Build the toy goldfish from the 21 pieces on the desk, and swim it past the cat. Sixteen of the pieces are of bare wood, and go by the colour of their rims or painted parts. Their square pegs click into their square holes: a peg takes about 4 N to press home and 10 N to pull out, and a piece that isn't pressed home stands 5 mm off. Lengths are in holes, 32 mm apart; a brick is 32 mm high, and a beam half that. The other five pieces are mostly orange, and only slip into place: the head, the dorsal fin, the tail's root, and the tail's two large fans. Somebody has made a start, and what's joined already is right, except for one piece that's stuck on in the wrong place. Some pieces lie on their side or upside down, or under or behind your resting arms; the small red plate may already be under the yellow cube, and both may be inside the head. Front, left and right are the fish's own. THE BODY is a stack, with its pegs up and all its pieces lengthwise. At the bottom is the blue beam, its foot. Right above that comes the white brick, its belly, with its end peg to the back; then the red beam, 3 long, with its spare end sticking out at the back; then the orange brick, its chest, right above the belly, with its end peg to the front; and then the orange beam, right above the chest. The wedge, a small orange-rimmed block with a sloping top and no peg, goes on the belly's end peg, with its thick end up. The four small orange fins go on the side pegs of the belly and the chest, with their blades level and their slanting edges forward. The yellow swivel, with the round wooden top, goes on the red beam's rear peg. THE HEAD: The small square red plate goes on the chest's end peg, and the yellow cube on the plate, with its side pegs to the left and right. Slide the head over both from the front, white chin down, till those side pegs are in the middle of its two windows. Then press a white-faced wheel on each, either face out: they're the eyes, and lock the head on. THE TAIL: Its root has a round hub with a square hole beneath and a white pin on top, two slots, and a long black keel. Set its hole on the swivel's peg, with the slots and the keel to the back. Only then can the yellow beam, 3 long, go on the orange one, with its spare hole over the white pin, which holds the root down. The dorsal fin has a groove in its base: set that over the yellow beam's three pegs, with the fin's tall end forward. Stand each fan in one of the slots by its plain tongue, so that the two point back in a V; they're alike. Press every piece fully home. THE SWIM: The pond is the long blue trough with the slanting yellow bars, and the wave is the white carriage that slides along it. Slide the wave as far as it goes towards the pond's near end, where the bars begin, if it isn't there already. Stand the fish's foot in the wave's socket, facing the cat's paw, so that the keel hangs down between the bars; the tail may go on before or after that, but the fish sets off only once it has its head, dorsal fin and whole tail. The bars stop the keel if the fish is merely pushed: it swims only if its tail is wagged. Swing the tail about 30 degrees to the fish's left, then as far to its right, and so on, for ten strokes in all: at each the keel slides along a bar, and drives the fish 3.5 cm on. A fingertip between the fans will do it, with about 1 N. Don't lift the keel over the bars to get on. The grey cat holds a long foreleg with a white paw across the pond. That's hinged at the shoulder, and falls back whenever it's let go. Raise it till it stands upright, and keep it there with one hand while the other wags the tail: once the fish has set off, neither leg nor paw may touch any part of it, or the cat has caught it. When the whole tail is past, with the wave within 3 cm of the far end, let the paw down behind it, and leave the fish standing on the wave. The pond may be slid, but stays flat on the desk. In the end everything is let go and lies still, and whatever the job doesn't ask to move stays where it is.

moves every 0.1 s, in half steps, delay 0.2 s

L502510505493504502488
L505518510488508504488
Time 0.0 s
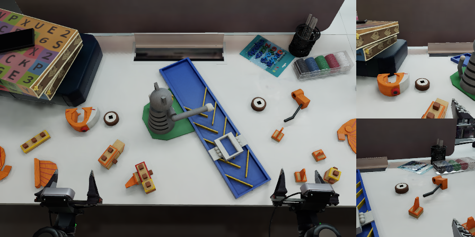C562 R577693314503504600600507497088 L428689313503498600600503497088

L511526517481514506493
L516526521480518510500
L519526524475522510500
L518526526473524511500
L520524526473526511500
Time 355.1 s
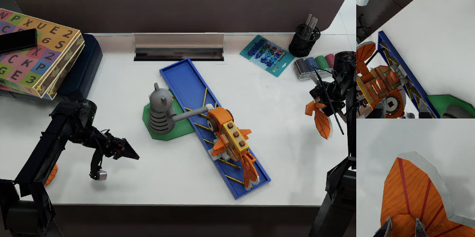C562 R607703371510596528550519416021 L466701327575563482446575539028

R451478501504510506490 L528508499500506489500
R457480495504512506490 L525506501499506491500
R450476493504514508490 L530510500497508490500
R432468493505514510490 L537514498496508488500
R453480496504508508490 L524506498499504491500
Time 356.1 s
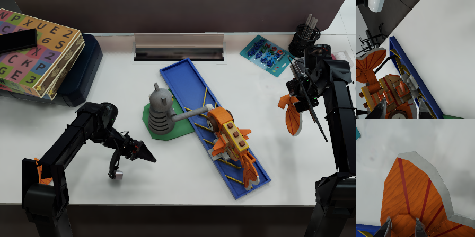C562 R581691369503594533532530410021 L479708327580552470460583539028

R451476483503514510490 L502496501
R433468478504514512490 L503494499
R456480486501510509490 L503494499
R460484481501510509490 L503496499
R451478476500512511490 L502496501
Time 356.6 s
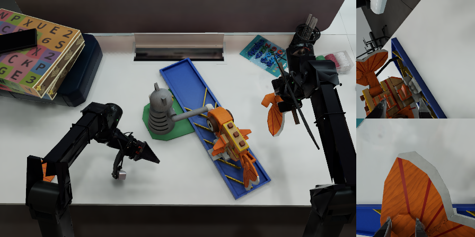C562 R570685366500593536523535409021 L481709327580551469462584540028

R434470472502514513490 L502496501
R458482481501510509490
R463482478501510509490
R455478471500512511490
R439472463501514515490
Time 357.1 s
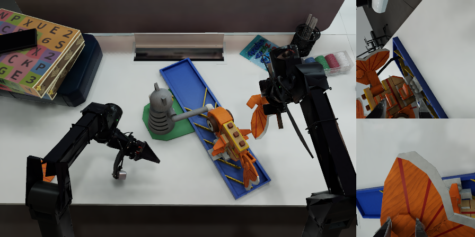C562 R557679361495593537513538408021 L481708326581550469463584539028

R460484475499510510490
R464488476499512510490
R452486468498512512490
R438478459499514515490
R463486472499510508490
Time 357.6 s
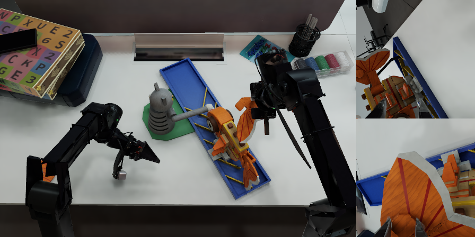C562 R547673354490592538502539408021 L481708326581550469463584539028

R462498476497510508490
R450504474497510508490
R432500465498510512490
R433514478501508509490
R436530490501506504490
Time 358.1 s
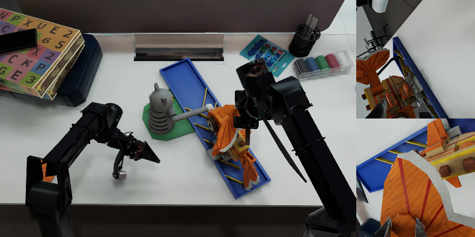C562 R536671347486591538494538408021 L481708327581550469463584539028

R436540496
R439548499503502499490
R442556503
R443556505503500497490
R464536506
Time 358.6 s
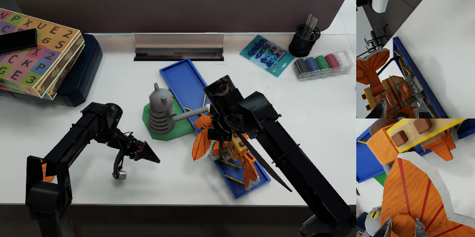C562 R519678342483591538491537408021 L481708327581550469463584539028

R467538503505498498490
R461550501506498496490
R448560496504496495490
R465540502
R471542498503498497490
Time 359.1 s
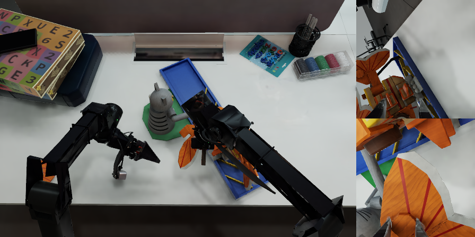C562 R509689341485591539495539408021 L481708327581550469463584539028

R470546496505498498490
R464550489505496498490
R470540496
R477532498503500497490
R482530496503500497490
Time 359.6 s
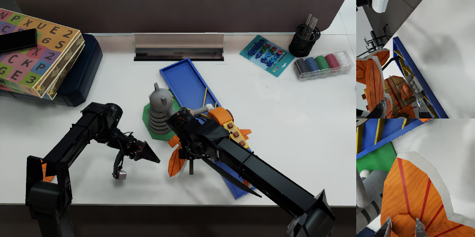C562 R501699339485590540499540408021 L481708327581550469463584539028

R487528495
R488522498503500497490
R490518499
R491518497
R492520497501500498490
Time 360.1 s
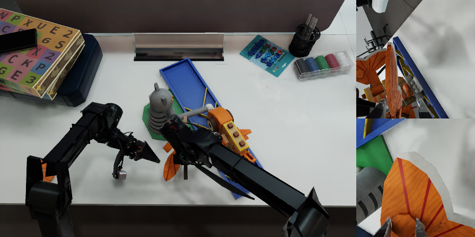C562 R498704337486590541500542409021 L481708327581550469463584539028

R492520499503498497490
R494516500
R496510501
R499508502
R499508502
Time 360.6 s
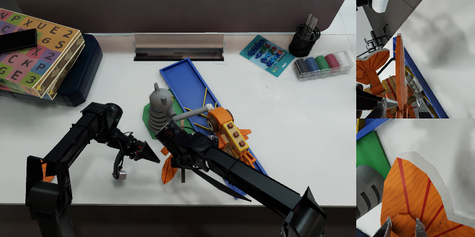C562 R496707336486590542501542409021 L481708327581550469463584539028

R499506502
R499504502
hold
hold
hold
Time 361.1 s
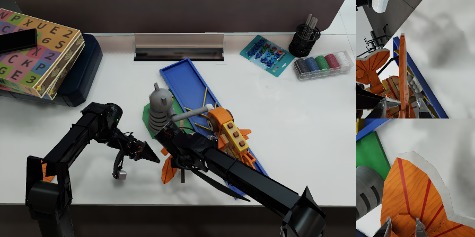C562 R496708336486590542501543410021 L481708327581550469463584539028

hold
L520506490503494499500
L536512483505488498500
L543512488506488496500
L535512498503492497500
L525514501
L520514497
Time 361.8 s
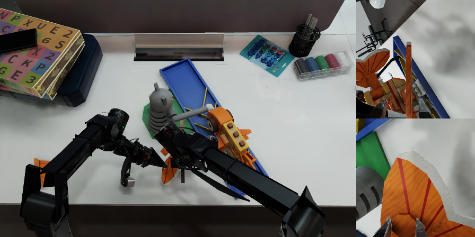C562 R496708336487590542502543410021 L487710323583550474462583540028

L516510497
L509506499
L509506499
L511508498
L514510497
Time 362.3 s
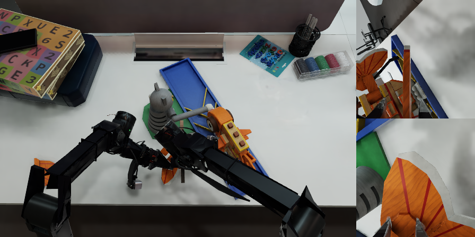C562 R496708336487590542501543410021 L491712323583550476462584539028

L514510497
L507508498
L501504503
hold
hold
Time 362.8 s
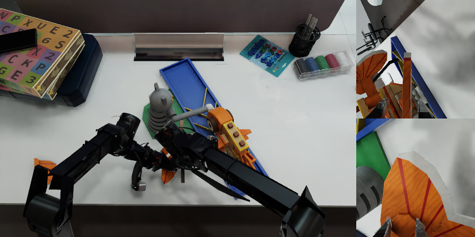C562 R496708336487590543501543410021 L493713322583549475462584539028

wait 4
L498504506
L497504509499498504500
L495504507
L497506501
L498506499
L498506499
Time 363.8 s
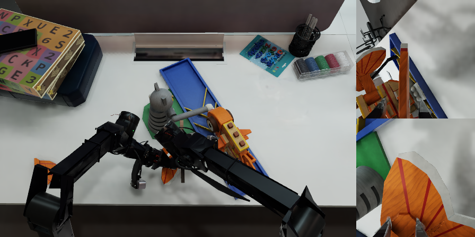C562 R496708336487590543501543410021 L493713323583550476461583539028

L498504499
L498504499
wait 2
L500502500500500500472
L500502500500500500472
L500500500500500500486
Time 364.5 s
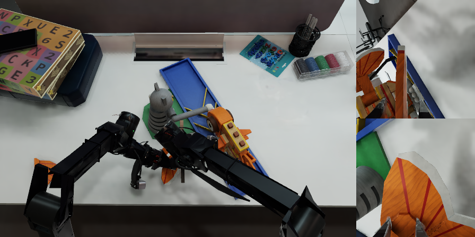C562 R496708336487590543501543410021 L493714323583551476460583539021

hold
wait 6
R500500500500500500515
R500500500500500500515
R501500498498500499513
hold
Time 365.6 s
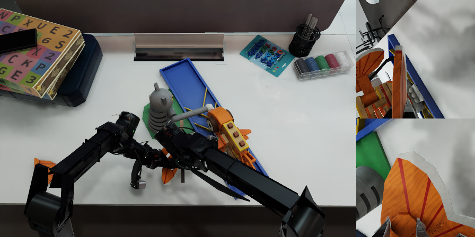C562 R496708336487590543501543410023 L493714323583551476460583539004

hold
hold
hold
R503484491
R506464483 L500500500
R511448474500494506500
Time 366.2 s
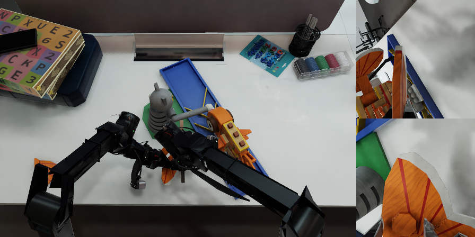C562 R496708336487590542502543410036 L493714323583551476460583538004

R518442474499488515500
R522452474497478520500
R522464474498470525500
R517468476501472528500 L498500499505504498497
R511466476503476529500 L497498501511508498497
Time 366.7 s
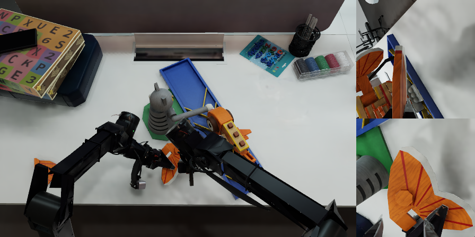C562 R500697330476589539505541409036 L493714323583551476460583539004

R510466478504478529500 L497498501514510497497
R510466478504478529500 L497498501516510497497
R502476488512470513500 L493498502522514497497
R495486496522462497500 L490498503529518497497
R496496501537440479500 L488498504530520498497
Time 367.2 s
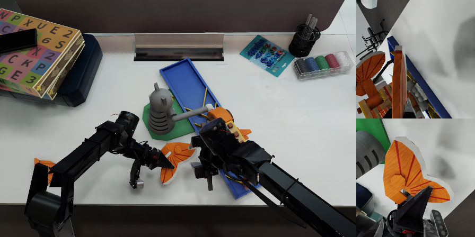C562 R505691325452581533512544411036 L492714323582551476465580549004

R497496501551422469500 L488500504532522499497
R497494501557412465500 L489502502532522499497
R497494501560408464500 L489502502530522498497
R497494501560408464500 L489500502530522498497
R497496501560408464500 L487500502530522498497
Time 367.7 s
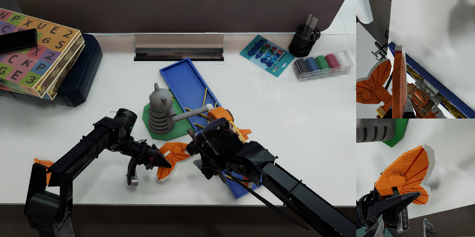C562 R504690324450580533555558440036 L490713324581553475476569569004

R497496501560408462500 L487500502530522498497
R497496501560408462500 L487500502530524498497
R496496501560408462500 L487500502530524498497
R497496501560408462500 L487502500530524498497
R497496503552420468500 L487500502530524498497
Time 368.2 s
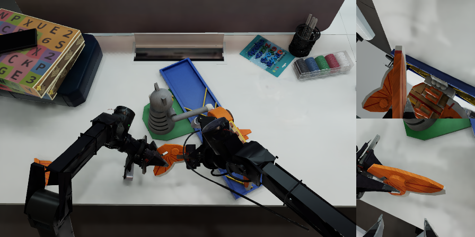C562 R504690323450580532586543527036 L488712325579556474494549587004

R497496503545430474500 L487500502530524498497
R494502500531452492500 L487500500526520499497
R490508499520468509500 L490502499519516500497
R484508498514476520500 L492500499517514500497
R479500499513478524500 L491500501515514499497
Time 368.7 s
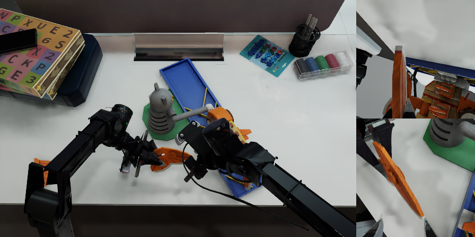C562 R505692323448579532564511576036 L486711325576559473510530595004

R480500495517474525500 L489500500520518499497
R484500492520470526500 L487500500524522498497
R487498489525468526500 L485500499528526499497
R488494487527468525500 L485500499528526499497
R490490492519478517500 L488502498519516500497
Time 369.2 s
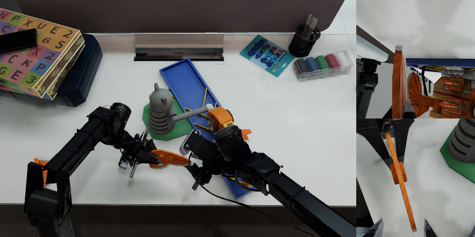C562 R503696321432568528547512587036 L484710326575560472524515596004

R486490497512486513500 L492502497508508501497
R484494498509490510500 L494502498
R482498498509492510500 L496502499
R482502498508492507500
R484500498508492507500
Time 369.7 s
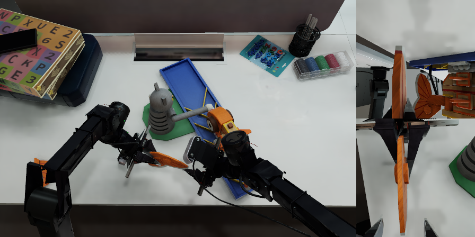C562 R501697320423558526536506593036 L483710326574561471533505594004

R488498498504492506500
R492494497502494505500
R494494498502496505500
R494492500
R496492499
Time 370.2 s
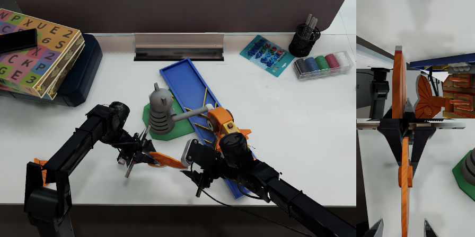C562 R500699320421556525533505594036 L483710326573562471533505594004

R496494499
hold
hold
hold
hold
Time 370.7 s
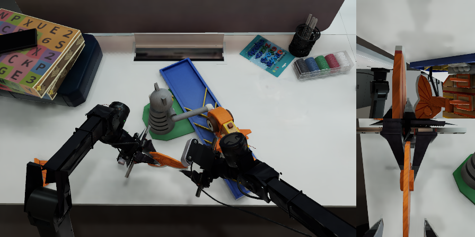C562 R499698320420555524532504595036 L483710326573562471533505594004

hold
R487512506500500500491
R474522512502500501491
R477520511500500500495
R481512512
R481510512
R479512512
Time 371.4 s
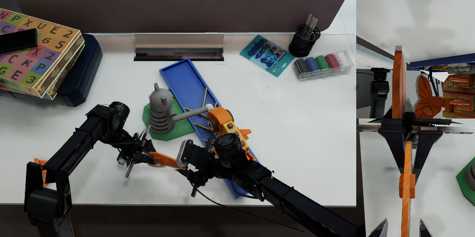C562 R496701321419554523530504595028 L483710326573562471533505594004

R483510511
R490504509
R491504507
R488506509
R487508508
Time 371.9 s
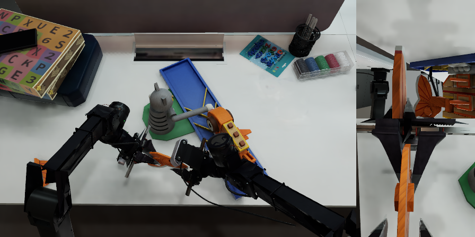C562 R492703322419554523530504595028 L483710326573562471533505594004

R486506510
R491504507
R495502507
R498500506
R499500504
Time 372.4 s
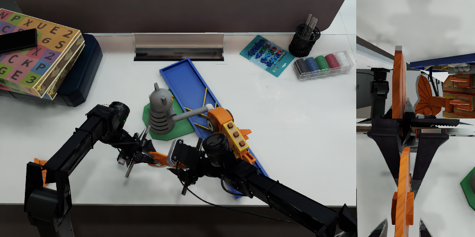C562 R490705322419554523530504595028 L483710326573562471533505594004

R499500504
R499500504
hold
R499500502500502500472
R501500503500500500472
R500500500500500500486
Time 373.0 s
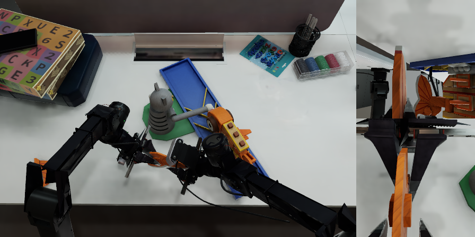C562 R489705323420554524531504595021 L483710326573562471533505594004

hold
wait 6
L500500500500500500516
L500500500500500500516
L500500500500500500512
hold
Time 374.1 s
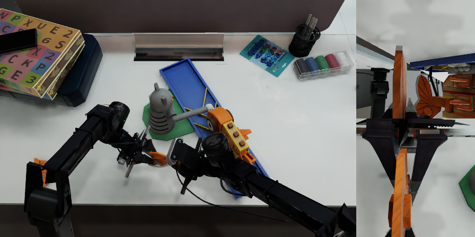C562 R489705323420554524531504595004 L483710326573562471533505594012

hold
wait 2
L492494504
L485490507
L468476512
L457468514
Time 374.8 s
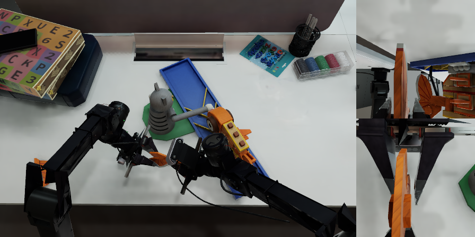C562 R489705323420554524531504595004 L483710326573562471533505594019

L446462515
L442460513
R509490512497506497496 L452466510
R517480525494512494496 L461472507
R531464539491522488496 L473484503
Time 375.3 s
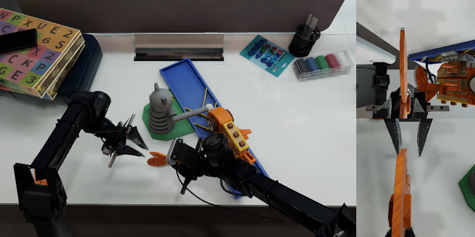C562 R489705323420554524531504595004 L473701330574562473532503595019

R540454542488526485496 L480490501
R551452535487528483496 L490498499
R556454528487528483496 L496502499
R550464520489524483496 L498504499
R552462514488524485496 L498504499
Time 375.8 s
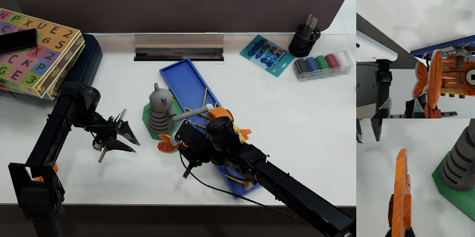C562 R497695332430564533547506588004 L467696332573562472533504594019

R559458508489524483496 L496504499
R561456507488524485496 L498504499
R561458501488524485496
R566460494489524483496
R569456491491524484496
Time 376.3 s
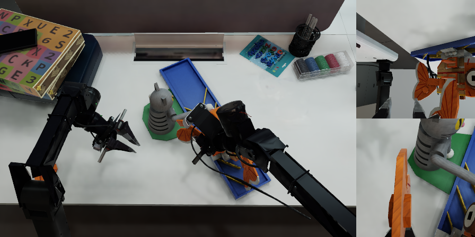C562 R509684335445573539563506578004 L467697332573562471533504594019

R547472493493516489496
R545476488493516489496
R555470483491518488496
R568458482490522486496
R548472485493516489496
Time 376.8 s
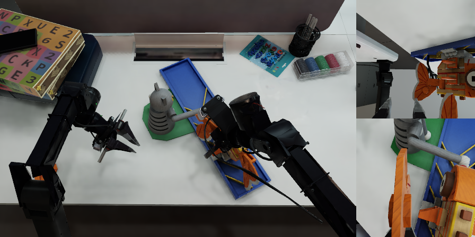C562 R519677334456580541572504569004 L467697332573562471533505594019

R548480479494514487496
R557478471492516487496
R569466467491520484496
R549478477493514489496
R550492473488512485496
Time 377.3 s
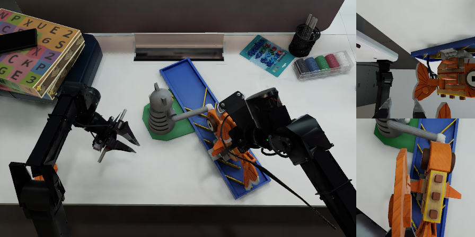C562 R533668329470586542581500558004 L467697332573562471533505594019

R561496467486512480496
R568496463485512478496
R567520462477504475496
R565538466471498473496
R550560473467490473496
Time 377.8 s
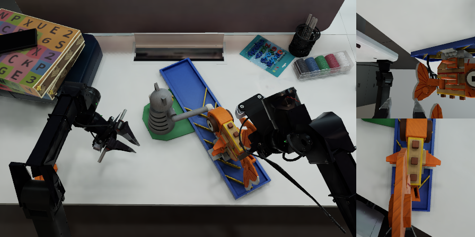C562 R545665323485592536586495551004 L467697332573562471533505594019

R536574481466484477496
R521552488478486486496
R517542487480486491496
R517542487479488493496
R515546486477488492496
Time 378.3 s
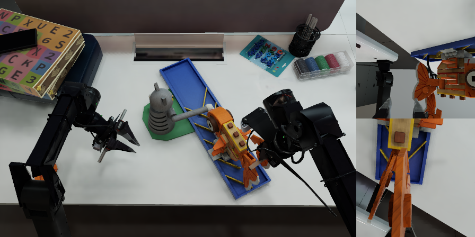C562 R554677318497599515581493558004 L467697332573562471533505594019

R513532488483490494496
R508524490488492498496
R506524494490496499496
R503524497492496497496
R503520499494496498496
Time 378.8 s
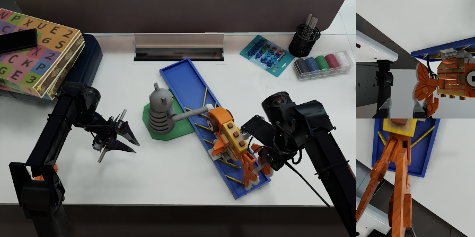C562 R557684317500600504577498564004 L467697332573562471533505594019

R503518497494498498496
R503518497494498498496
R503518497494498498496
R503514497494498498496
R503508497
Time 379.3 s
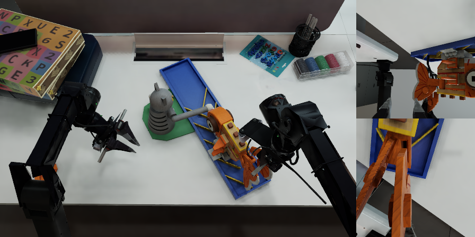C562 R557689317500600501576499565004 L467697332573562471533505594019

R501504496
R502502494
R502502494
R502502494
R502502494
R501502496
hold
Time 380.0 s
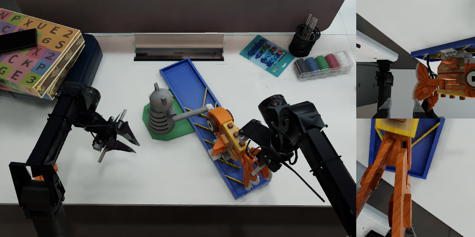C562 R557690317501600500575500566004 L467697332573562471533505594019

hold
hold
hold
R500502500 L488506504505504504518
R497504501 L474512508512506508518
R497506503 L456520510519512513510
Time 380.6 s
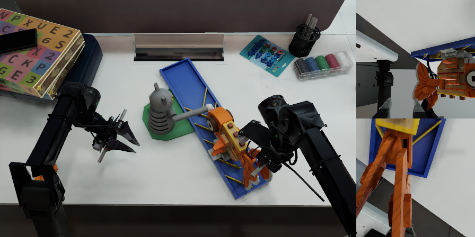C562 R557690316501600498575500566004 L466697332573562471533504594023

R495508502 L446524515524516517500
R494508504502502501496 L434526517527522520500
R494506504 L430528517528524523500
R496504505 L452520510518518515500
R497504503 L449518512518518515500
